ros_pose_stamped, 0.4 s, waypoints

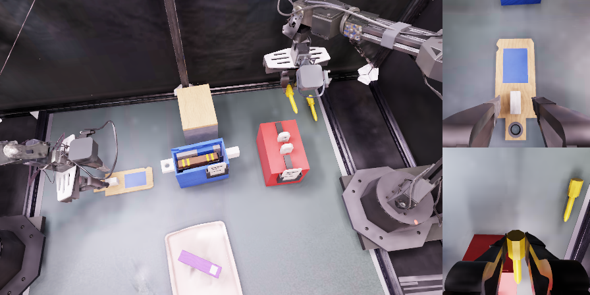R 318 -277 126, -16 -1 -99, 3 -100 0, 17. L 162 220 61, 2 -51 -86, -100 -4 0, 32. Camera -122 -38 732, 43 -6 -90, -14 -99 0
right_pose: {position: {x: 0.3183, y: -0.2768, z: 0.1262}, orientation: {x: 0.997, y: 0.014, z: -0.080, w: 0.003}}
right_gripper: {position: 0.0173}
left_pose: {position: {x: 0.1622, y: 0.2204, z: 0.0610}, orientation: {x: 0.695, y: -0.669, z: 0.191, w: 0.183}}
left_gripper: {position: 0.0325}

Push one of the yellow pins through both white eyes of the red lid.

right_pose: {position: {x: 0.2946, y: -0.2451, z: 0.1237}, orientation: {x: 0.996, y: 0.005, z: -0.087, w: 0.001}}
right_gripper: {position: 0.0020}
left_pose: {position: {x: 0.1623, y: 0.2202, z: 0.0612}, orientation: {x: 0.694, y: -0.669, z: 0.191, w: 0.183}}
left_gripper: {position: 0.0328}
